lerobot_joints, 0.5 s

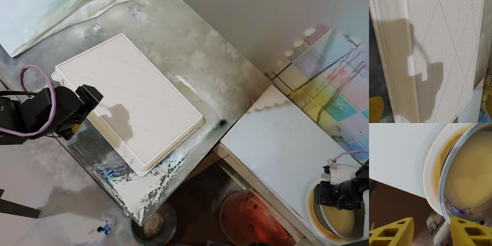R joints -37 88 67 -56 12 -41, 231 -614 128, 6 -31 -95, 4 -95 31, 35. L joints -49 79 45 -11 -18 -102, 278 153 130, 67 -31 -68, 57 -37 73, 94. Camera 1 -8 774, 45 -15 -88, 21 -94 27
{"right_j1.pos": -36.6, "right_j2.pos": 87.5, "right_j3.pos": 66.8, "right_j4.pos": -55.8, "right_j5.pos": 12.0, "right_j6.pos": -40.7, "right_grip.pos": 37, "left_j1.pos": -49.2, "left_j2.pos": 79.1, "left_j3.pos": 44.8, "left_j4.pos": -11.3, "left_j5.pos": -18.0, "left_j6.pos": -101.5, "left_grip.pos": 100}

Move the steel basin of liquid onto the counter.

{"right_j1.pos": -37.0, "right_j2.pos": 90.6, "right_j3.pos": 63.9, "right_j4.pos": -49.5, "right_j5.pos": 16.3, "right_j6.pos": -43.2, "right_grip.pos": 37, "left_j1.pos": -49.2, "left_j2.pos": 79.1, "left_j3.pos": 44.7, "left_j4.pos": -11.3, "left_j5.pos": -18.0, "left_j6.pos": -101.5, "left_grip.pos": 100}
